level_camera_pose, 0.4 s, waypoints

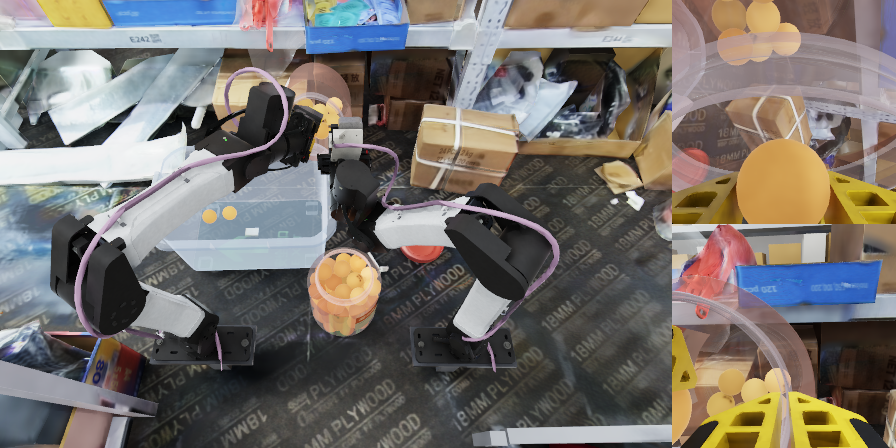R 12 586 559, -2 -9 100, 100 1 2, 3. L -49 584 556, 42 53 73, 33 -85 42, 38. Camera 1011, 0 86 50, 100 0 0
R503647390498491600600501502003 L488646389542553573533415542038

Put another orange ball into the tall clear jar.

R503647390498491600600501502000 L488646389543553573533416542053
